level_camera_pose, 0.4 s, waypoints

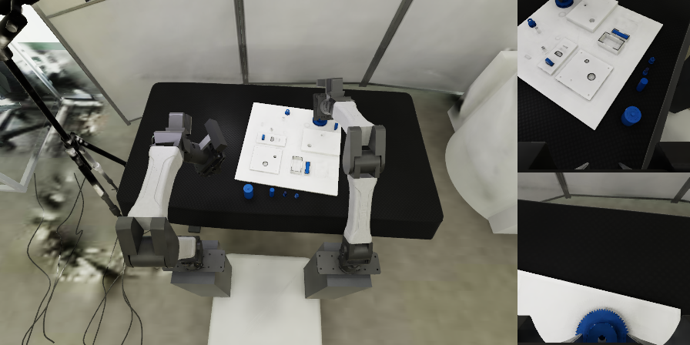R 252 922 745, -3 76 65, 100 0 5, 47. L -143 786 436, 61 75 26, 39 0 -92, 30. Camera 955, -1 88 47, 100 1 0
R563730436497576565600500505047 L464697359561575526539500408030

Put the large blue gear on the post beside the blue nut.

R562731438497575567600500505046
